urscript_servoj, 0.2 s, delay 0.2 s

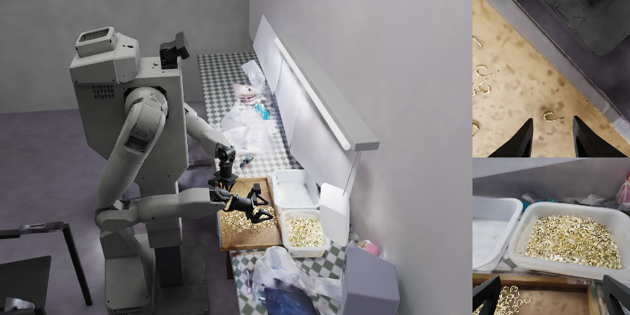R joints 30 -4 -3 125 -4 -27 0, 449 -251 147, 93 0 -37, 1 -100 1, 89. L joints 16 39 -61 -116 -53 16 87, 304 53 22, -6 -7 -100, -68 73 -1, 35. Camera 145 -1530 1305, 11 82 -56, 99 -13 0
servoj([0.5278, -0.0761, -0.0550, 2.1842, -0.0779, -0.4689, 0.0074]) # right
rq_move(2) # right
servoj([0.2821, 0.6780, -1.0696, -2.0259, -0.9221, 0.2711, 1.5102]) # left
rq_move(156) # left

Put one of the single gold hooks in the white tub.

servoj([0.2928, 0.6804, -1.0928, -2.0138, -0.9163, 0.2786, 1.4882]) # left
rq_move(157) # left
